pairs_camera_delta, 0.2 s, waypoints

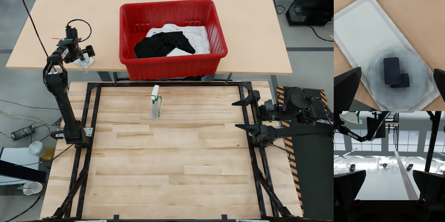R 257 13 731, -100 2 5, 0 91 -41, 80. L -522 -329 1216, -18 -3 98, 93 -33 16, 79. Camera 1002, 0 -43 -90

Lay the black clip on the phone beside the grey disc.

L: position x=-8 y=-7 z=-3 rotation rx=-0.5 ry=-1.8 rz=-4.1 grip=+1
